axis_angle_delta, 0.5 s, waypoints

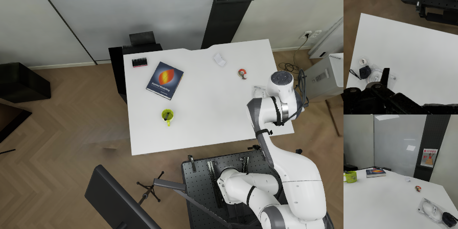R 339 -161 486, -20 -30 -93, -19 95 -26, 88. Camera 195 376 1469, 22 -4 -98, -17 -98 1

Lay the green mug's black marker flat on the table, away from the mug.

position: 2.1 6.1 -3.2; rotation: 0.37 0.25 -0.90 4.8
